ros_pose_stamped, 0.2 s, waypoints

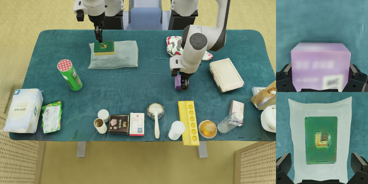R 395 -248 190, -1 0 -100, -100 -4 1, 85. L 579 170 27, -1 0 -100, -100 2 1, 67. Camera 1098 -63 943, -45 0 -89, 0 100 0
right_pose: {position: {x: 0.3951, y: -0.2485, z: 0.1900}, orientation: {x: 0.721, y: -0.693, z: -0.004, w: 0.003}}
right_gripper: {position: 0.0849}
left_pose: {position: {x: 0.5793, y: 0.1699, z: 0.0273}, orientation: {x: 0.699, y: -0.715, z: -0.002, w: 0.002}}
left_gripper: {position: 0.0671}

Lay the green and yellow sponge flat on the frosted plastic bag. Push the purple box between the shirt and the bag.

right_pose: {position: {x: 0.3949, y: -0.2498, z: 0.1907}, orientation: {x: 0.720, y: -0.694, z: -0.002, w: 0.005}}
right_gripper: {position: 0.0850}
left_pose: {position: {x: 0.5794, y: 0.1697, z: 0.0275}, orientation: {x: 0.700, y: -0.714, z: -0.002, w: 0.002}}
left_gripper: {position: 0.0270}
